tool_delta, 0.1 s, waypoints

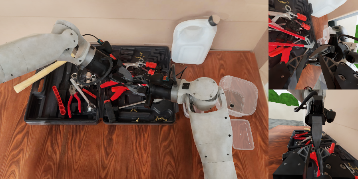R -15 659 372, -92 26 30, 29 -9 95, 11. L -23 652 379, 76 64 -14, 59 -76 -25, 33. Camera 788, 0 88 47, 100 0 0

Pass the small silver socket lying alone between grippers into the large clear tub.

R499501500500500500489 L500500488500500498501
